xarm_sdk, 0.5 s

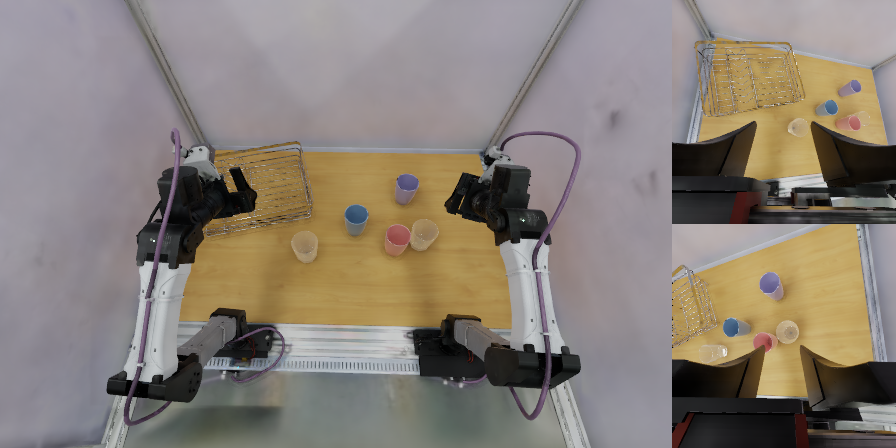R 291 -291 290, 77 6 -63, -11 -97 -24, 55. L 261 267 352, 88 -12 -46, 0 -97 25, 86. Camera -170 16 945, 52 1 -86, 3 -100 0
right.set_servo_cartesian([291.0, -291.1, 289.9, -159.5, -47.6, -22.1])
right.set_gripper_position(546)
left.set_servo_cartesian([261.3, 267.3, 351.5, 151.1, -58.5, 25.3])
left.set_gripper_position(850)

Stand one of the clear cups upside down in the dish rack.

right.set_servo_cartesian([317.8, -294.8, 213.3, -170.1, -36.8, -3.0])
right.set_gripper_position(347)
